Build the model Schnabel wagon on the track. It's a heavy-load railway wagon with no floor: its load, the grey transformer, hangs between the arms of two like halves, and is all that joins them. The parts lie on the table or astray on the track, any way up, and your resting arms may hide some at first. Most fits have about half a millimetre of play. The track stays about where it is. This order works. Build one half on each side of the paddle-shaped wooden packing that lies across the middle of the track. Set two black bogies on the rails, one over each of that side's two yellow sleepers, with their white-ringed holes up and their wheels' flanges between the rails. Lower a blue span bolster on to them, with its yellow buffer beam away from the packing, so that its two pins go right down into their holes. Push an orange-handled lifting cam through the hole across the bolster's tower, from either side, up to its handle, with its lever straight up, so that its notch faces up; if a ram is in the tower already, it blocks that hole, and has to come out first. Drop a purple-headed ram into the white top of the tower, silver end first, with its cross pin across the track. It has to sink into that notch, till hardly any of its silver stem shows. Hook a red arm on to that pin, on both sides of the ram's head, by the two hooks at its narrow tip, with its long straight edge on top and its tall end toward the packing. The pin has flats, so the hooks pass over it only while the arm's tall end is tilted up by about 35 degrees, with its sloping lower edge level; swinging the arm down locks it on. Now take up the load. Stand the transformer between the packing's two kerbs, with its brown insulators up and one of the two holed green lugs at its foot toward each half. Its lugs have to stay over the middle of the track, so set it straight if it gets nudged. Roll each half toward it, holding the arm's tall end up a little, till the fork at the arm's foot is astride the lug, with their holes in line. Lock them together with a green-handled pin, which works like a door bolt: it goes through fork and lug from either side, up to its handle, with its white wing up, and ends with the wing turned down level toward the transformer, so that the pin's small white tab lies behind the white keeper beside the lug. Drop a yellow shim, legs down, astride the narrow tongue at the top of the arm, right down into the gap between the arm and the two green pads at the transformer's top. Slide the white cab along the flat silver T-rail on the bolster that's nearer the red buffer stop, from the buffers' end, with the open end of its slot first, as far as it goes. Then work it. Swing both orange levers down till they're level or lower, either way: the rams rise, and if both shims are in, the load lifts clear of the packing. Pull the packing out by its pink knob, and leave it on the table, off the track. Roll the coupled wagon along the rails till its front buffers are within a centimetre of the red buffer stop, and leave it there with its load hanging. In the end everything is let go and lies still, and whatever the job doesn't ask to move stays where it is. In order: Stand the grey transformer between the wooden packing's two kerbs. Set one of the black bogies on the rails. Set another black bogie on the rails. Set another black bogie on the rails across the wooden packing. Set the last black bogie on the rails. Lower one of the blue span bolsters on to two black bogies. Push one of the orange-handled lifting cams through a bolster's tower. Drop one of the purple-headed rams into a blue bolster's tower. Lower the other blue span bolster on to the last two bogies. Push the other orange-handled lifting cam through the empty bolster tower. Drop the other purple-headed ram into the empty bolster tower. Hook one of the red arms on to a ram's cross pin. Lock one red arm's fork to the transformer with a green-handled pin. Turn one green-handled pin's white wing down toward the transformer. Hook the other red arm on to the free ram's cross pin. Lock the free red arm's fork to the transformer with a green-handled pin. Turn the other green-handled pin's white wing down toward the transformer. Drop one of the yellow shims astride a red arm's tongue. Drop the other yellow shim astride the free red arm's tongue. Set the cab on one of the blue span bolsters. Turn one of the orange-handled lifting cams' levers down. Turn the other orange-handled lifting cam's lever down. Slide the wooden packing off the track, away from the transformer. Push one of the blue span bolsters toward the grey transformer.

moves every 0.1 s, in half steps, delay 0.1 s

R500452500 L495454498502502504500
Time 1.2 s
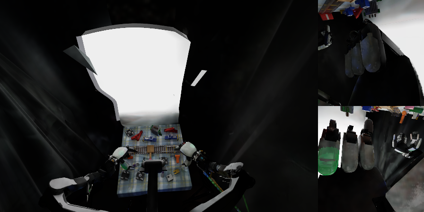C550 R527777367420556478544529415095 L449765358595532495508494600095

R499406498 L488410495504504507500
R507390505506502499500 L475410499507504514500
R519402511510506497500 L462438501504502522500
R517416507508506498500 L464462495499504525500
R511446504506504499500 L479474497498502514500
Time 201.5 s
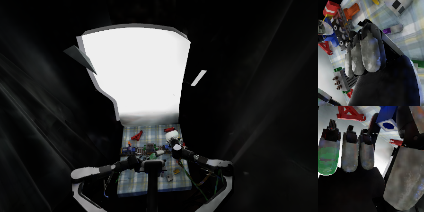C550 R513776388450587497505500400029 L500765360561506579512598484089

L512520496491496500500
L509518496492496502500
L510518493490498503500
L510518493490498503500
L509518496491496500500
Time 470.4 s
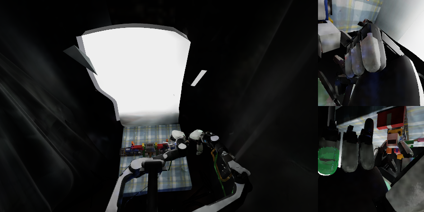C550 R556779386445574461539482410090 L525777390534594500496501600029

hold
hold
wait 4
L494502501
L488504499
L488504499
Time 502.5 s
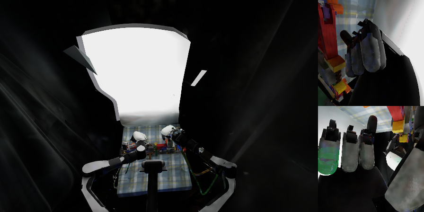C550 R504764387443574464538485409063 L451773386509600499494501600047

R480502501496496497500
R480502501
R485500501
R491498500
hold
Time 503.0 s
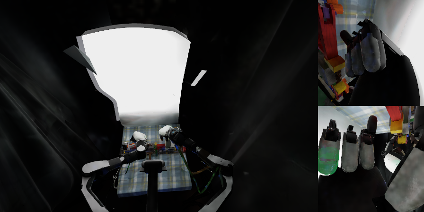C550 R501765387444574462539483410063 L451773386509600499494501600047

hold
hold
L500500500500500500463
L500500500500500500463
L500500500502500499474
L500500500500500500493
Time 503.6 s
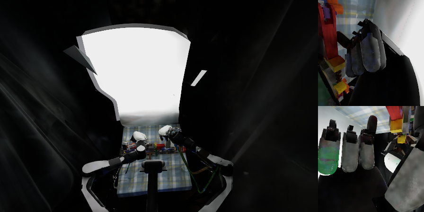C550 R501765387444574462539483410063 L451773386509600500493501600019

L498500501500500500493
L500500500500500500493
R505512502
R510520502499500498500
R514526502
R512518501
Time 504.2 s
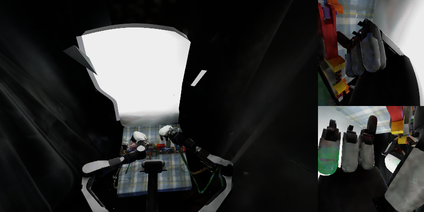C550 R502767387444574462539483410063 L451773386509600500493501600019

R507514501
R508514503
R512518501
R512518501
R510516502
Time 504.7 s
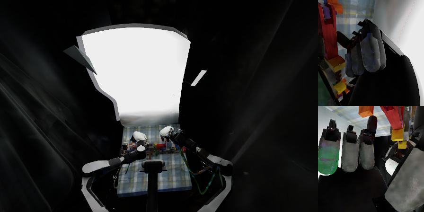C550 R503770388445574461539482410063 L451773386509600500493501600019

R508512503
R507508501
R504504500
R504502498
R504502498
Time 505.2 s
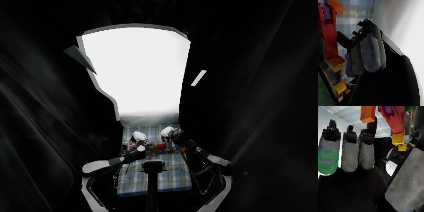C550 R504771388445574461539482410063 L451773386509600500493501600019

R504502498
R502502499
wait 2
R513500498
R526500498
R537498502
R545498505
R543502505
R546508506
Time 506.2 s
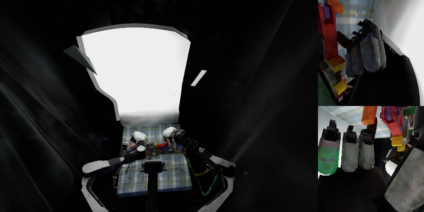C550 R509771388445573461541483410063 L451773386509600500494501600019

R545514505
R545518505
R540524505
R533526504
R521518503
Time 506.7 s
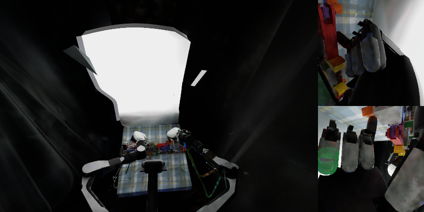C550 R517776388445574461540483410063 L451773386509600500494500600019

R514518502
R510518502
R507518501
R504518500
R504512500
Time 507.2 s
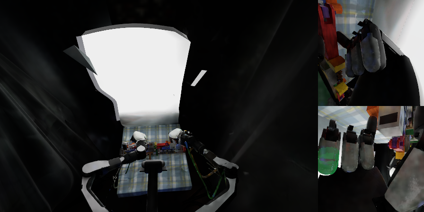C550 R519778389443573462539483409063 L451773386509600500494500600019

R504510498
R505504497
R507500496
R507496496
R507496496
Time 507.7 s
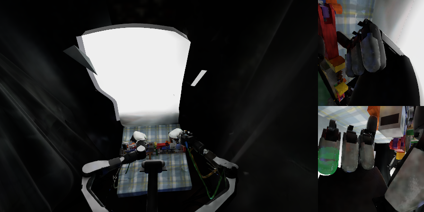C550 R519779389444574462539483409063 L451773386508600500494500600019

R504496498
hold
hold
hold
L500500500500500500529
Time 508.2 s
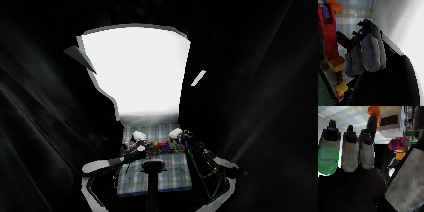C550 R520779389445574462539482410063 L451773386508600500494500600019

L500500500499500498529
L500500500500500500522
L502494504502502499513
L502494504502502499509
L503496501502500499507
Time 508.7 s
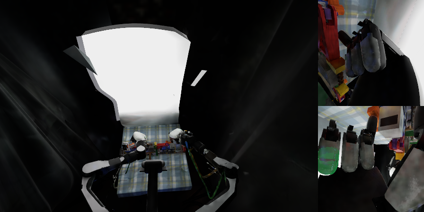C550 R520779389445574461539482410063 L450774386509600499494501600037

L500498500502500499505
L503498501500500500505
L500500500500500500505
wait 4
R503492501 L500470500
R507482501 L499440498
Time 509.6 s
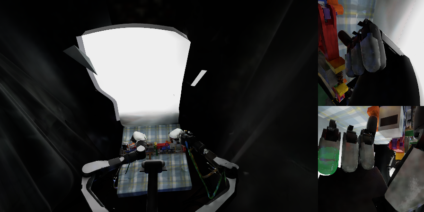C550 R520778388445574461539482410063 L451773385509600499494502600038

R508482503 L501438502
R520472513 L509444496504514496506
R533460522 L515446486506528495506
R526468521 L520456481504538496508
R517486512 L516466483504540500507
